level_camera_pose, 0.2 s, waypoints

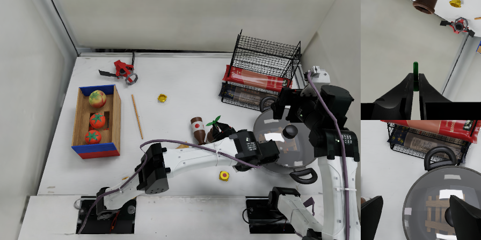R 342 656 426, -10 48 87, 99 9 6, 80. L 129 734 389, -15 63 76, -81 36 -46, 7. Camera 951, 1 87 49, 100 -1 0
R586664357490548587599509506080 L532683347485563576419536454007

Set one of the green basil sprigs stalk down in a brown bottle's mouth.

L534688350479557579408517463000
